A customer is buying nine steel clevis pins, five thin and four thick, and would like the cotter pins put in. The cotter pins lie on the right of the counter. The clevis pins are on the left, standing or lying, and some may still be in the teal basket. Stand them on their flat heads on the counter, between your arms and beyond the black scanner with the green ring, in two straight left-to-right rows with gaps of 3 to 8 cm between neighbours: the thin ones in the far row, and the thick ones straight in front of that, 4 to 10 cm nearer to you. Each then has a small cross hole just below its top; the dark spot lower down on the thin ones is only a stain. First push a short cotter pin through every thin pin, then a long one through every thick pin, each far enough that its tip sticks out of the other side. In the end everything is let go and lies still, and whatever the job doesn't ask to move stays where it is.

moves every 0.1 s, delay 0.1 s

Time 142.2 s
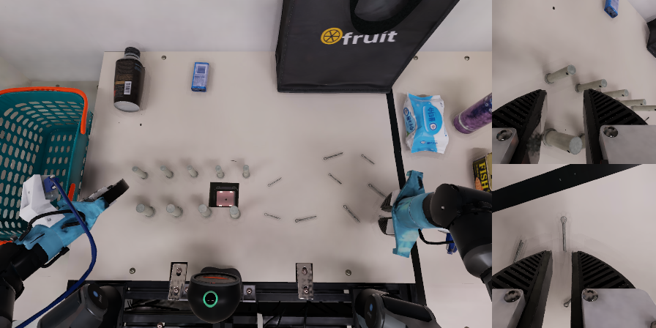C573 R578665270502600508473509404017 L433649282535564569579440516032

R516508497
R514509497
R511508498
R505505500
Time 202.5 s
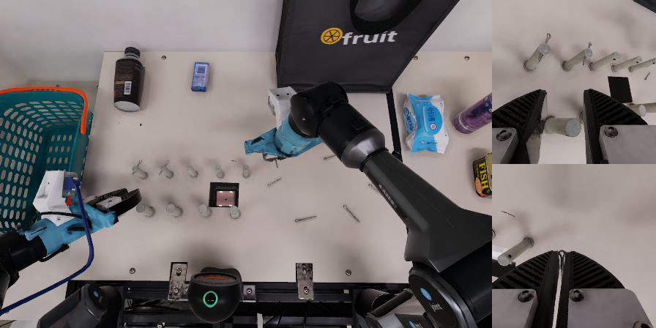C573 R514652299484599505597514519005 L440651279550566556584447487032

R470489503499516504500
R467489504499518504500
R474491503499515504500
R471490502499516504500
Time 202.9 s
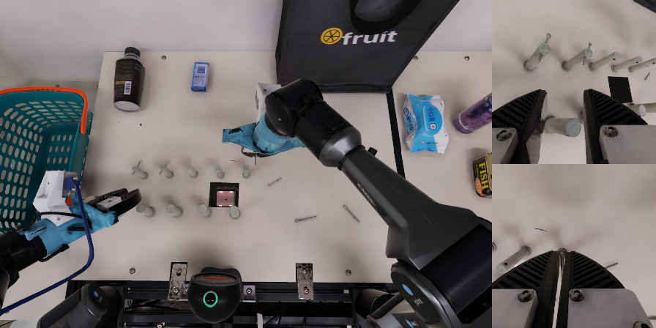C573 R503650300481598508598519500005 L440651279550566556584447487032

R468490503499517504500
R462489505499522506500
R459489504498523506500
R460492504498523506500
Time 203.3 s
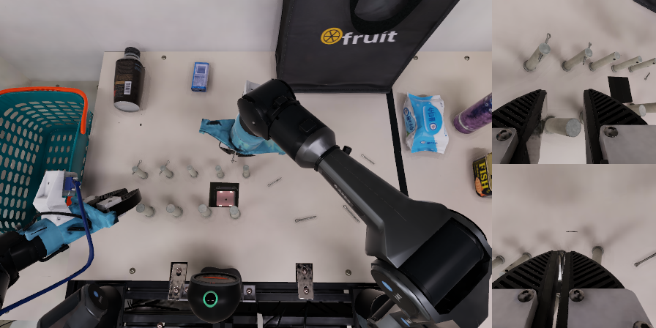C573 R491648301478597510595524479005 L440651279550566556584447487032

R462493505498522505500
R477495503499514503500
R481498502499513502500
R482501502498512502500
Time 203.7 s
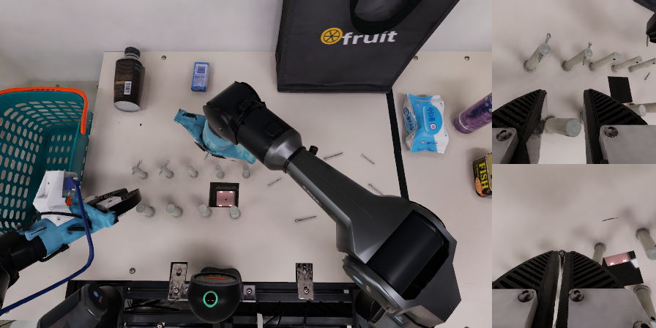C573 R479648302475596513587528458005 L440651279550566556584447487032

R486500503499510501500
R490504502499507501500
R494506502500504500500
R495507503500503500500
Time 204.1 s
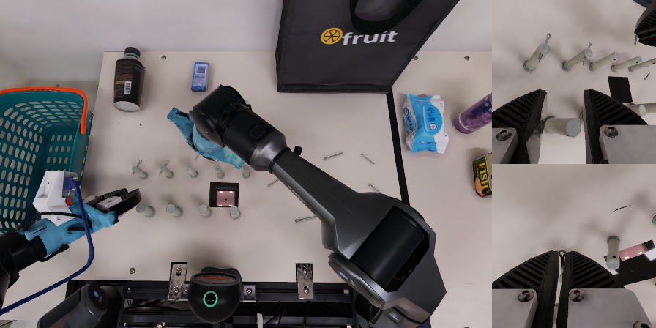C573 R475650302476596513581528448005 L440651279550566556584447487032

R495507504
R496504504502502500500
R497503503
R499504503
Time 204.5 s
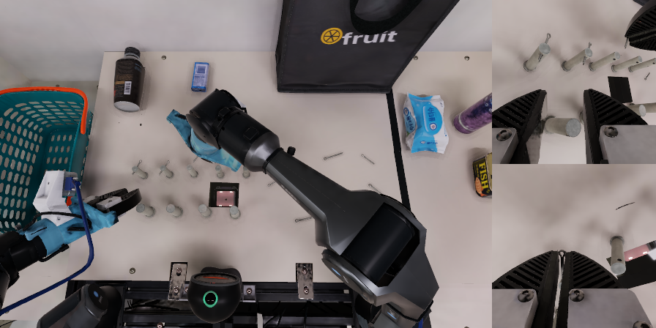C573 R474653302476596513579527446005 L440651279550566556584447487032

R500506503
R501506503
R501504503
R501501503
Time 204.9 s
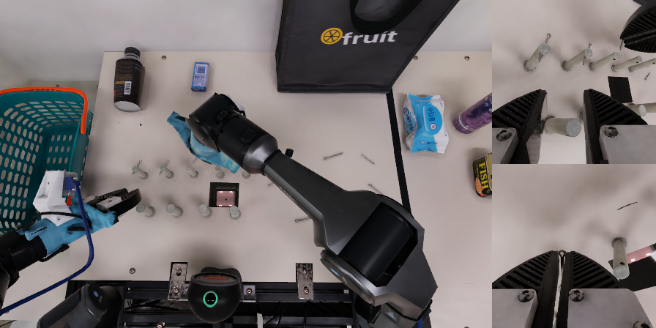C573 R473655302476596514579527445005 L440651279550566556584447487032

R501499503
R501499502
R501499502
R501498502
R501498502
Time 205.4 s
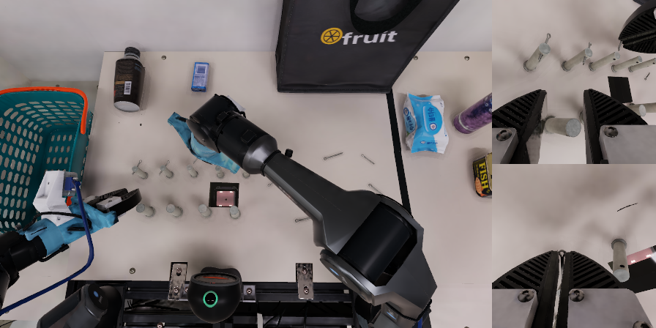C573 R473656302476596514579527445005 L440651279550566556584447487032

R500498502
R500498501
R499498500
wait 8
R499500500
R499501500
R499501499
R498501498
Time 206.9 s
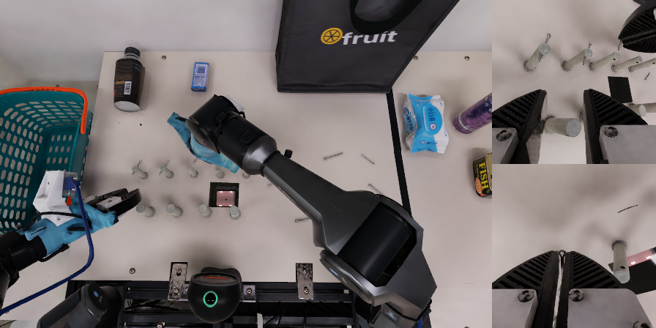C573 R473656303477596515579528446005 L440651279550566556584447487032

R498502497
R499502497
R500502498
R501502499
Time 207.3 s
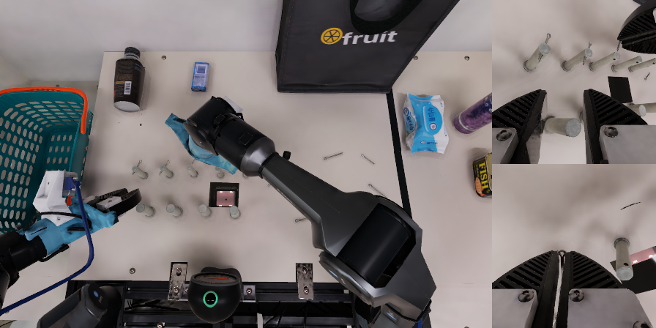C573 R472656302476596515579528446005 L440651279550566556584447487032

R501502499
R501502499
R502502499
R501502500
hold
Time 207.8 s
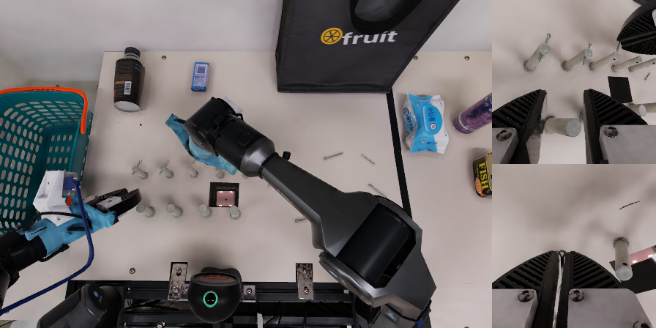C573 R473656302477596515579528446005 L440651279550566556584447487032

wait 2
R498499498500499500500
R496499496
R495499494500498500500
R495499495
R497500497
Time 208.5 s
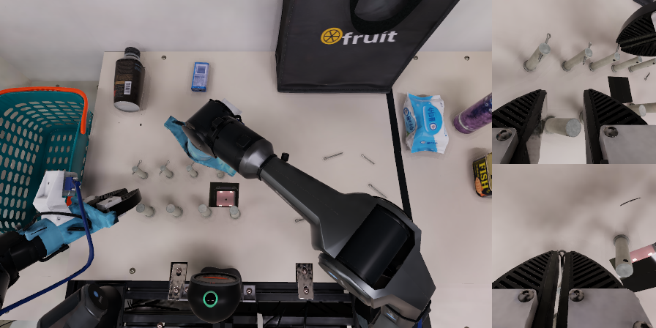C573 R472656301476596515580528447005 L440651279550566556584447487032

R499500498
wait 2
R500500501
R502501503500498500500
R503501504
R503501505500499500500
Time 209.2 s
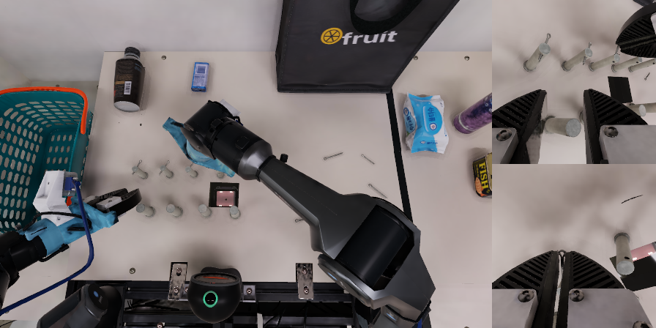C573 R471656300476596514581528448005 L440651279550566556584447487032

R504500505
R503500505
R502500503
R501500502
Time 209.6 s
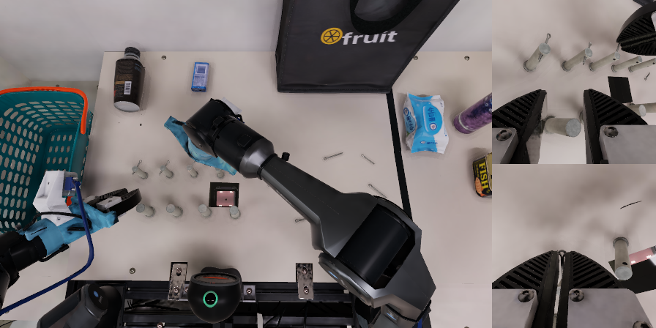C573 R472656301477596515581528448005 L440651279550566556584447487032

hold
R501500502
hold
hold
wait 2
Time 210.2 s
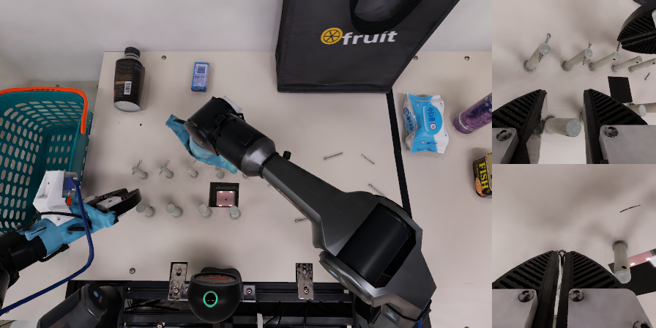C573 R473656302476596515581528449005 L440651279550566556584447487032

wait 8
R501501498499501500500
R500500498
hold
hold
R499500499
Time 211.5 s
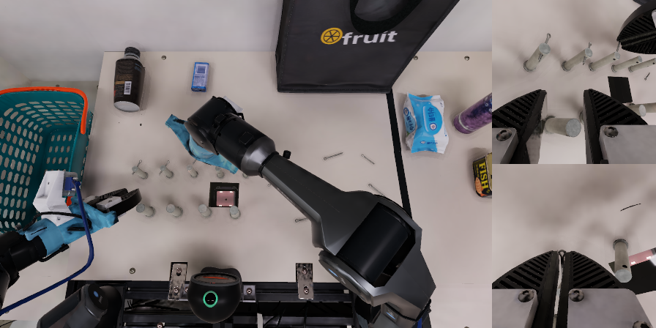C573 R473656302476596514581528448005 L440651279550566556584447487032

hold
hold
hold
hold
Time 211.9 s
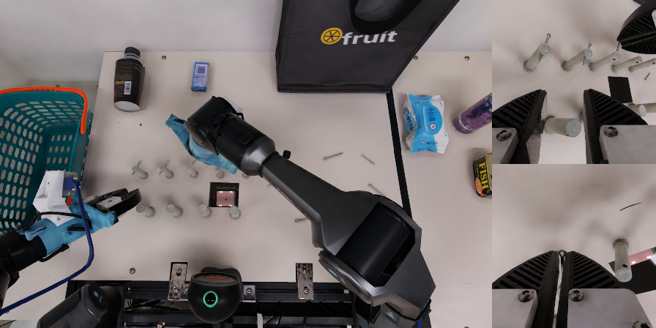C573 R473656302476596514580528447005 L440651279550566556584447487032

hold
hold
R500500499
R501501499
R500501499
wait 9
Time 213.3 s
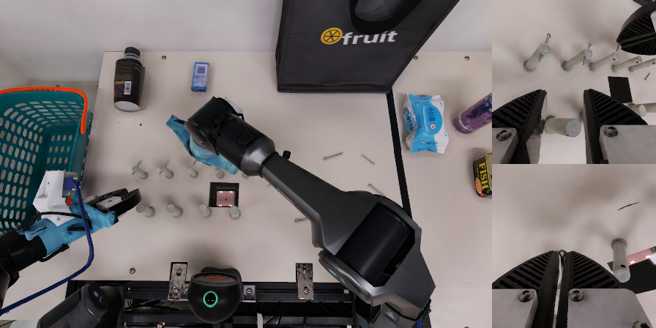C573 R473656302476596514580527447005 L440651279550566556584447487032

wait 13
R500499500
R500498500
hold
hold
hold
R499498500
R499499500
R499499500
R499499500
R500499499
hold
hold
hold
hold
R498500497500499500500
R496500495
R495500494500498500500
R497500495
R499501498
R500501500
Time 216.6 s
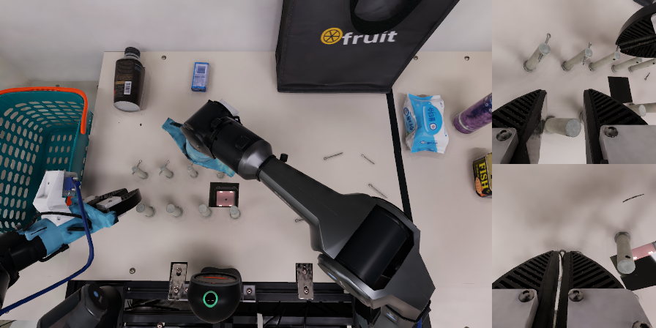C573 R471656300476596514581528448005 L440651279550566556584447487032

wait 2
R500501500500502500500
R500502500500504500500
R500502499500504500500
hold
R500502499
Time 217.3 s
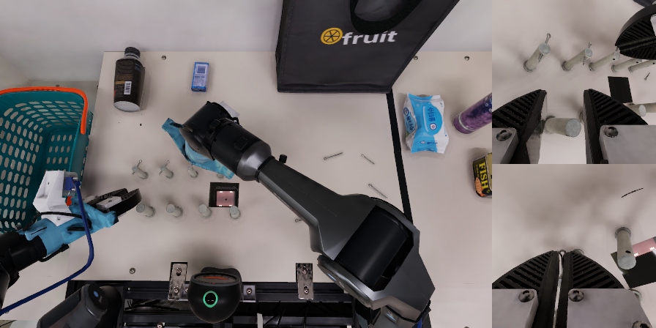C573 R471656299476596514579528445005 L440651279550566556584447487032

R499501498
R499501497
R498501497
hold
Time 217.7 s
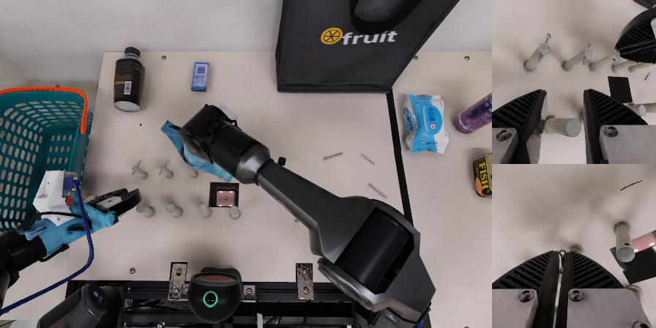C573 R470656298476596513579527445005 L440651279550566556584447487032

hold
R501501503
R501501503
R501501502
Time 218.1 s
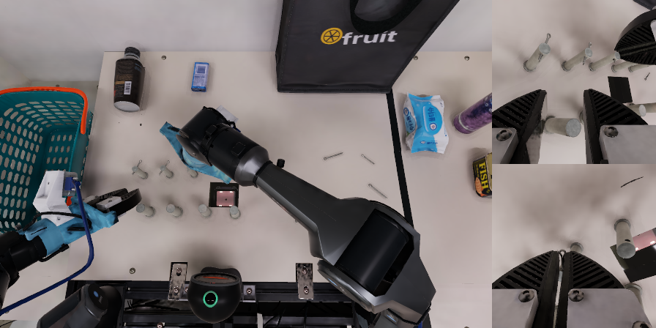C573 R470656297476596514579528445005 L440651279550566556584447487032

hold
hold
hold
R500501500500500500514
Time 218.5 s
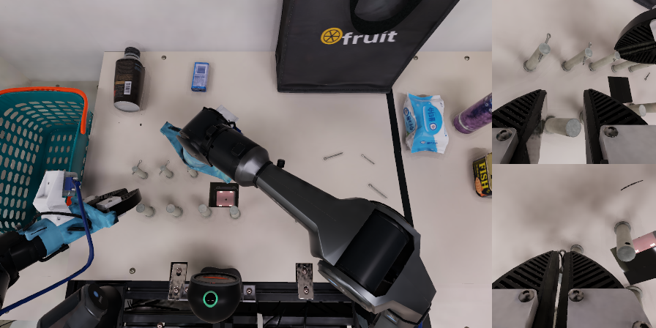C573 R470656298476596515579528445005 L440651279550566556584447487032

R500501500500500500507
hold
hold
hold
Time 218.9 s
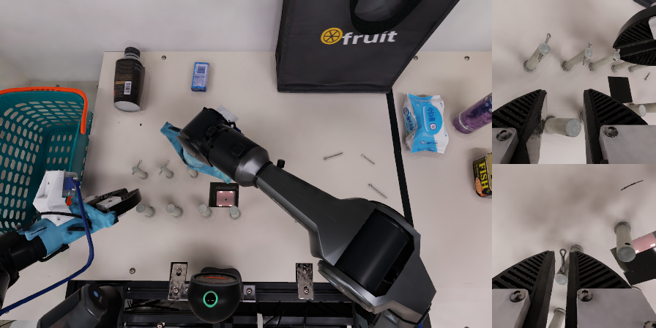C573 R470656298476596515579528445012 L440651279550566556584447487032

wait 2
R504502506
R508504512
R510506516
R512508518
R508508513
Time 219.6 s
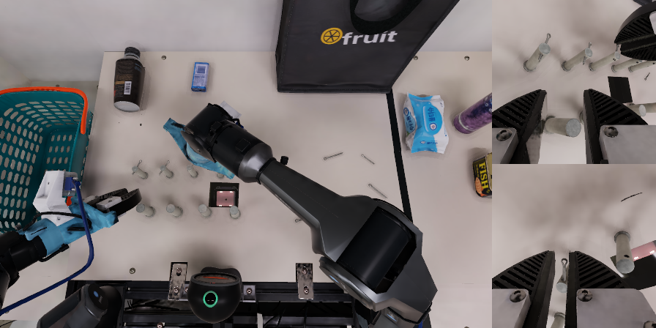C573 R472656301476596516579529446012 L440651279550566556584447487032

R505508509
R503507506
R501506504
R500504503
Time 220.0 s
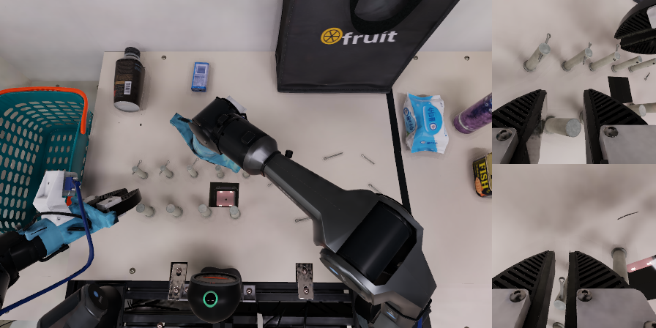C573 R474658304477596516579528446012 L440651279550566556584447487032

R499504502499500500488
R499504501499500500488
R499503501
R498503501
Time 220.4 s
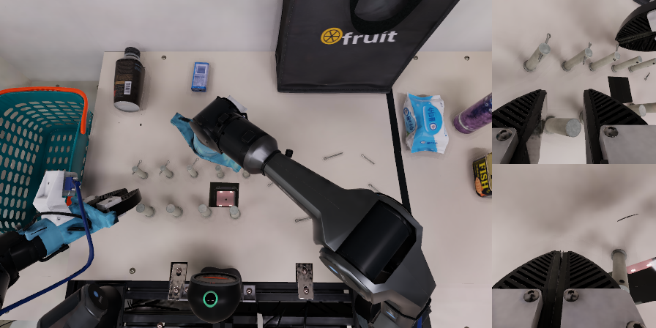C573 R474658304477596516580528446000 L440651279550566556584447487032

R499502502
hold
R498499499
R497498495
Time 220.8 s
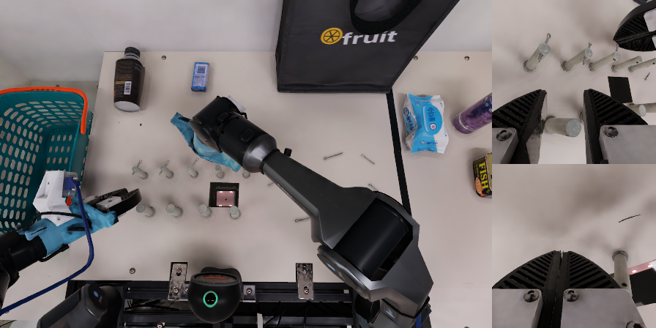C573 R474659304477596515579528446000 L440651279550566556584447487032

R496498493
R495498491
R496498492
R495497491
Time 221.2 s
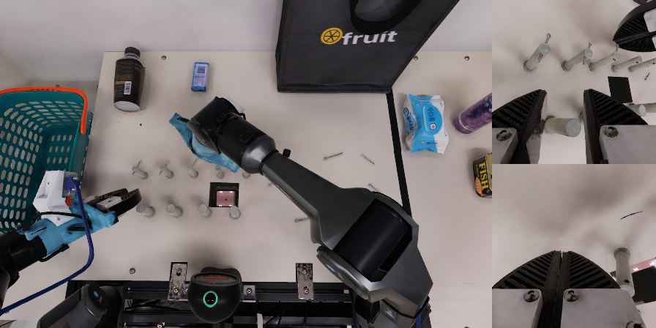C573 R473659304476596515579528446000 L440651279550566556584447487032

R496496491
R497496492
R499496494
R500496496
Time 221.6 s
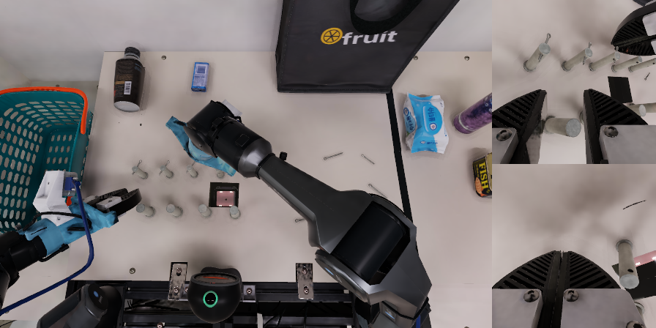C573 R472659302476596515579528445000 L440651279550566556584447487032

R501497497
R501497497
R502498498
R502500499
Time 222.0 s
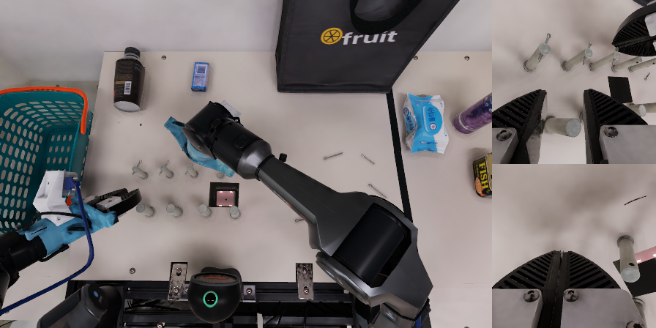C573 R471658301476596515579528445000 L440651279550566556584447487032

R502501499
hold
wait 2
R506493507 L504496500502502501500
R511484514500499500500 L508493500505503503500
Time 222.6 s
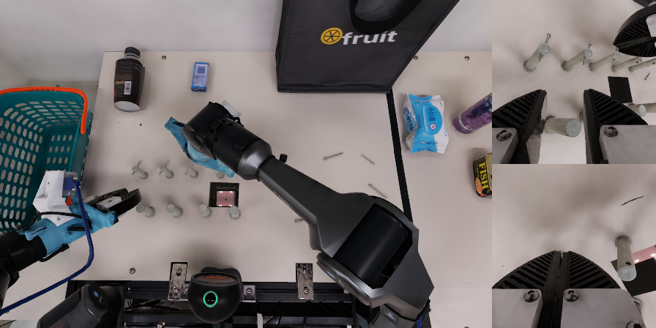C573 R472658301477596515579528445000 L440651279551566556584447487032

R516480516502491499500 L513489500509504505500
R518479517504485498500 L515486501512505506500
R518483511506480496516 L514486501512504505500
R516487506506478496516 L513486501511504505500
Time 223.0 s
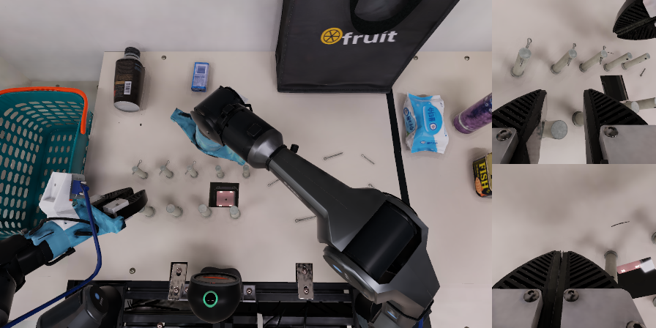C573 R477653305479597515585526455002 L445649279551563559585452478032

R515490503505476495512 L510488501509502504500
R516494502505476495500 L507490501508501503500
R517497500504476494500 L503494501505500501500
R516498499504476494500 L500496501
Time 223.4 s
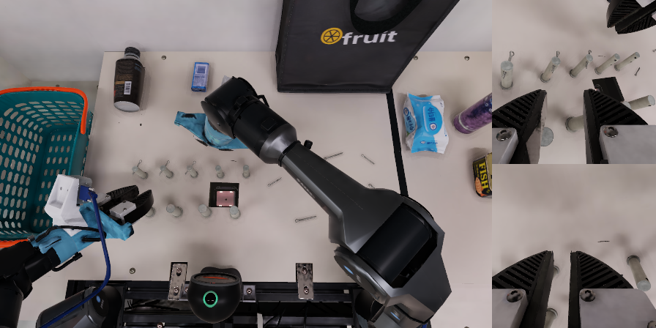C573 R482650306480597515595523480015 L449645278551560562586458470032

R515498498504475494500 L499497501
R516499498504475495500 L500498501
R516499499504475495500 L500497501
R516499499504476495500 L500497501
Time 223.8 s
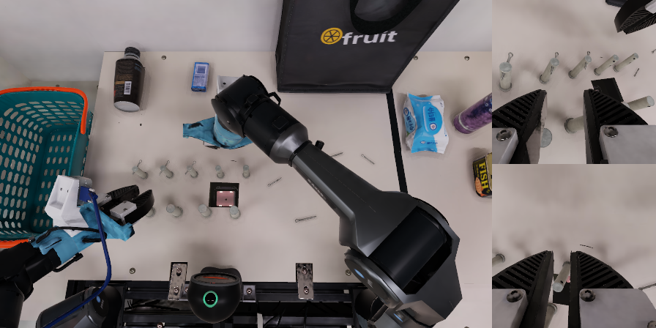C573 R487649305482597514598517508015 L449645278551559562586458470032

R515499498504476495500 L499498501
R515499498504476495500
R515500498504475494500
R515500498504475494500
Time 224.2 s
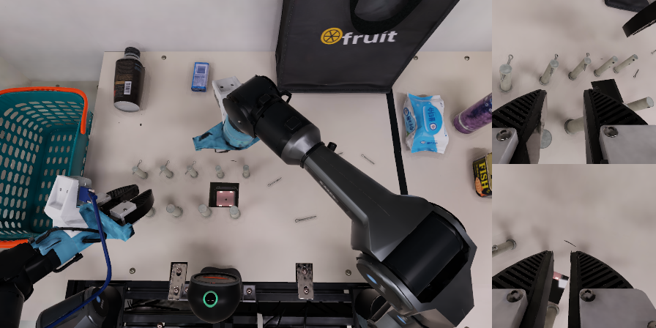C573 R492649303483598513593511535015 L449645279551558563586459469032

R515501498503475494500
R516501498503476494500
R517501499503476494500
R517501498503475495500
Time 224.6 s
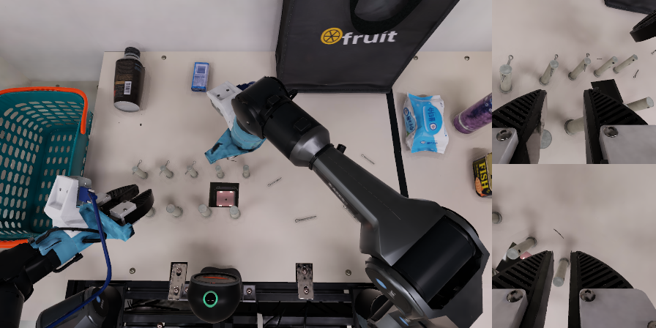C573 R496649302486598512580504560015 L449645279551558563586459469032

R516501498503475495500
R516502498503475495500
R515503497503475495500
R515503497503475495500
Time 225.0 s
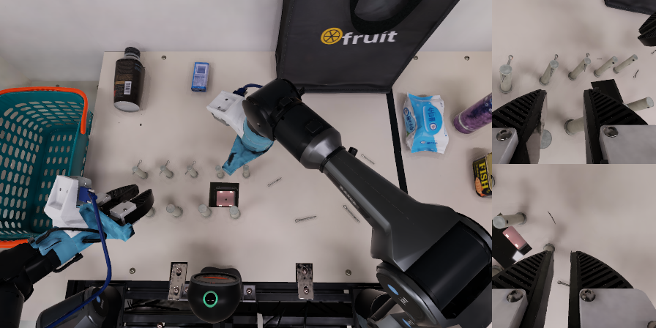C573 R502649300488599510560499580015 L449645279551558563586459469032

R514504497503475495500
R514504498502475495500
R514504498502475495500
R514505498502475495500
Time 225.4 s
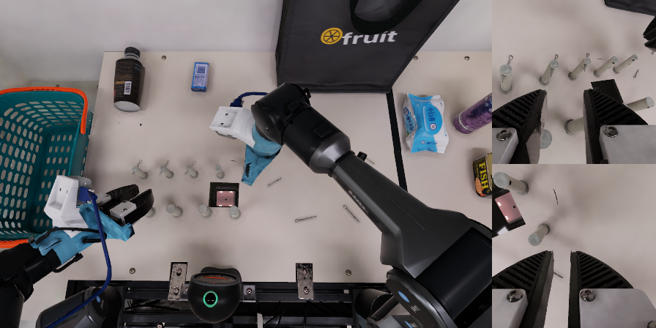C573 R507650298491599509535495593015 L449645279551558563586459469032

R514506497501475495500
R514506497501475496500
R514507496500475496500
R514507496500475496500
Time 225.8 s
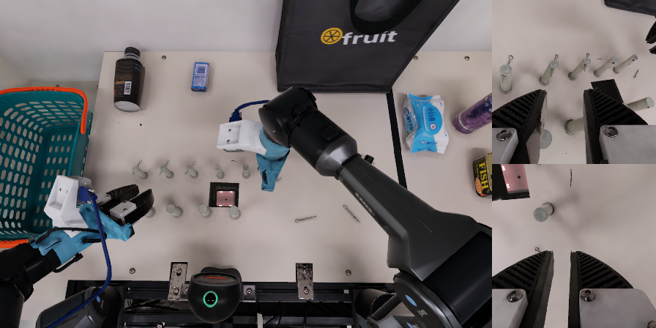C573 R511652296493600507507494600015 L449645279551558563586459469032

R513508496500475496500
R513509496500475496500
R513510496499476496500
R513511496498476496500
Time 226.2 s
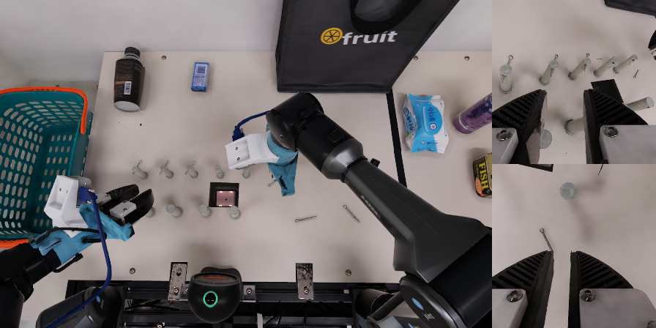C573 R516654293497600504479496598015 L449645279551558563586459469032

R511512497497478497500
R511513496497481497500
R509514497496485497500
R507515497496489497500
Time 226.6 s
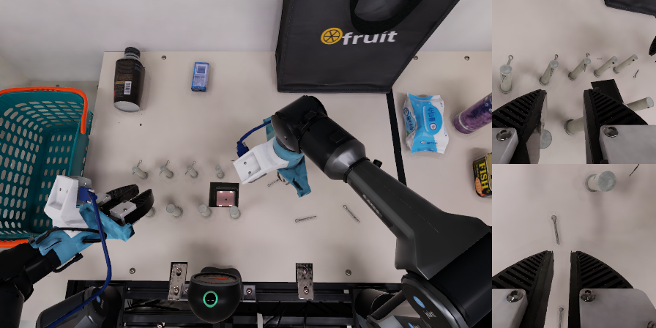C573 R520657292499600501456499590015 L449645279551558563586459469032

R505515499496493497500
R504512499497496498500
R503512500497498499500
R503512500
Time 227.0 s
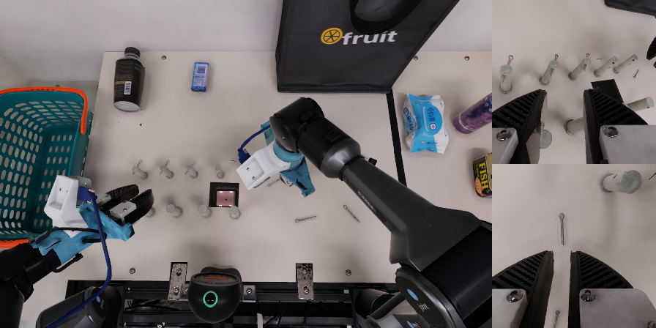C573 R521660291502600498449502586015 L449645279551558563586459469032

R502514500
R501515501
R500512502
R499508503
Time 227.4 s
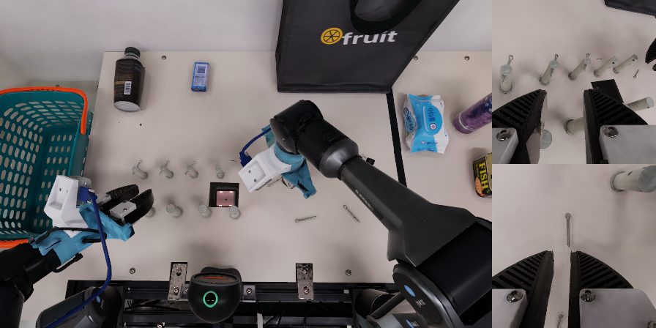C573 R522662290503600496449505586015 L449645279551558563586459469032

R499506503
R499506503
R499506503
R499506503
R499504502
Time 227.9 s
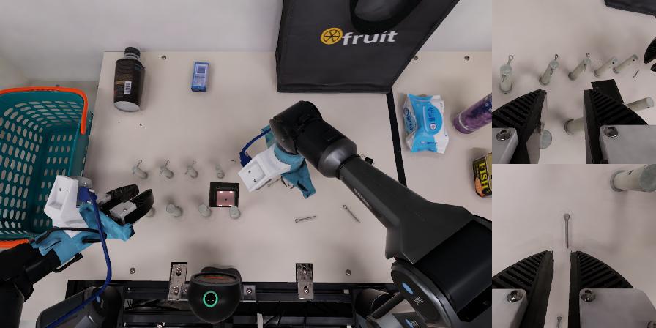C573 R522663290503600496449505586015 L449645279551558563586459469032

R500502501
hold
hold
hold
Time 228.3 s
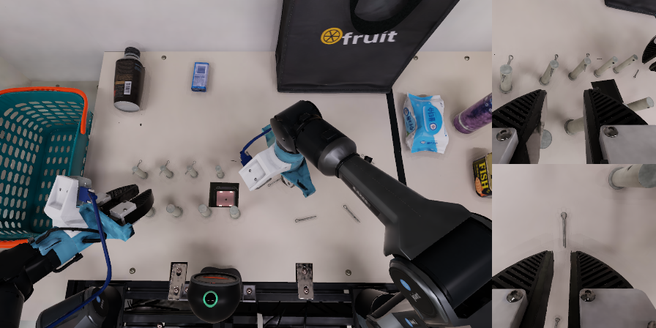C573 R522664291503600496448505586015 L449645279551558563586459469032

hold
R492503495
R486506491
R487505492
R486507492
R487508493
R487509493
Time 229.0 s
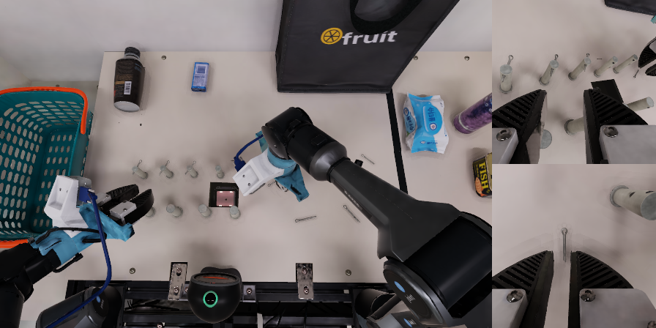C573 R519666289503600496448505585015 L449645279551558563586459469032

R490506494
R493506496
R496507498
R497508498
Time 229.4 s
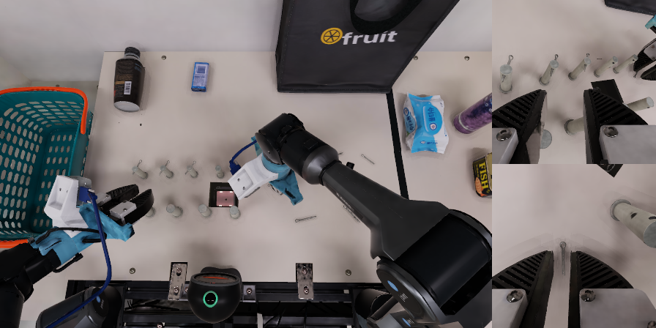C573 R517668288503600496448505585015 L449645279551558563586459469032

R497506498
R497503498
R497501498
R497500498
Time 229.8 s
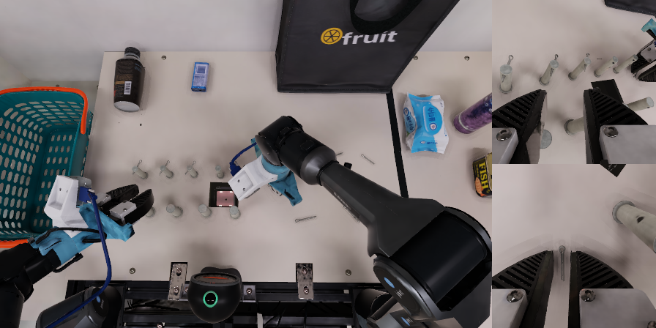C573 R517670288503600496448505585015 L449645279551558563586459469032

R497500498
R498500499
hold
R500503499499499499500
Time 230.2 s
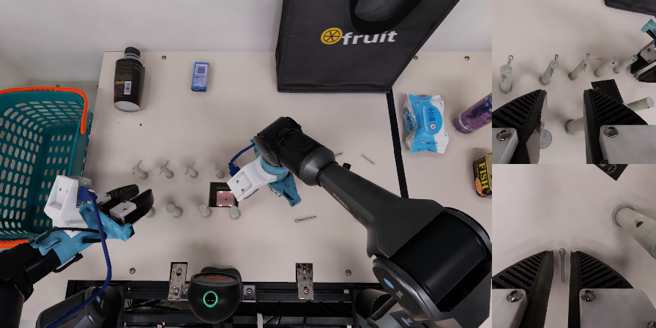C573 R516670287503600496448505586015 L449645279551558563586459469032

R501505498498499498500
R501504499
R500503500
R500503500
